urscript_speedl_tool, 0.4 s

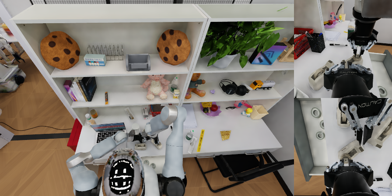R 126 1217 506, 28 96 0, -5 1 100, 16. L 50 1199 546, 84 50 20, 24 -2 -97, 11. Camera 1288, 1 75 66, 100 -2 0

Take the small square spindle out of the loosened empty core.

speedl(in_tool([-0.004, 0.001, -0.012, 0.00, 0.00, 0.00]), a=5) # right
rq_move(255) # right
speedl(in_tool([-0.001, 0.000, 0.000, 0.00, 0.00, 0.00]), a=5) # left
rq_move(227) # left
